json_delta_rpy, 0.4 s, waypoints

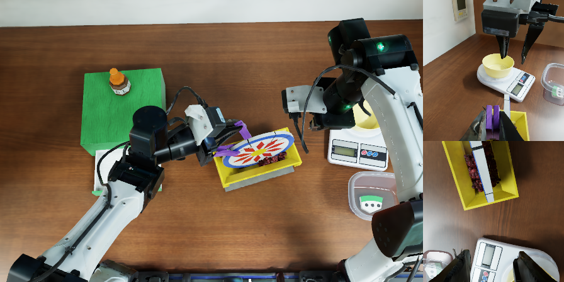R 333 -175 217, 2 17 -99, 100 2 3, 30. L 307 -1 250, 35 -92 -17, -93 -36 2, 12. Camera 28 40 906, 35 1 -94, -1 -100 -1

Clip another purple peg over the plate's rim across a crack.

{"right": {"position": {"x": -0.2, "y": -0.1, "z": 0.0}}, "left": {"position": {"x": -9.4, "y": -2.8, "z": -5.5}, "rotation": {"roll": 0.0, "pitch": 1.0, "yaw": -2.0}, "grip": 0.07}}
